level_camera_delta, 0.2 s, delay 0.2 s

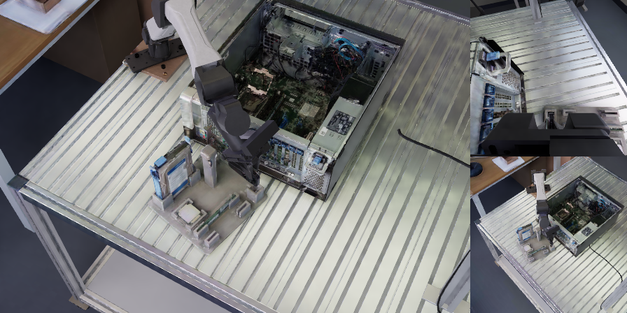R 35 1134 776, 51 76 -40, -66 6 -74, 12. Camera 1235, 0 81 59, 100 0 0

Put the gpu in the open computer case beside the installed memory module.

R499482500498500498488
